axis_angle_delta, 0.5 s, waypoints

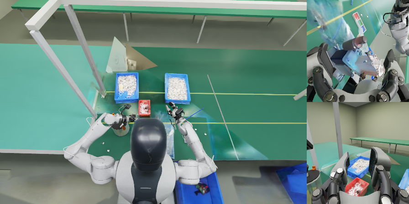R 515 -158 428, 68 61 40, 67 -74 0, 38. L 423 93 332, 24 -87 -43, -47 -49 73, 97. Camera -108 -20 1408, 55 -1 -84, 2 -100 2

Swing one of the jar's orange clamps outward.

right gripper: 3.8
left position: -1.6 12.4 -5.4; rotation: 0.89 -0.39 -0.24 43.1; gripper: 9.6
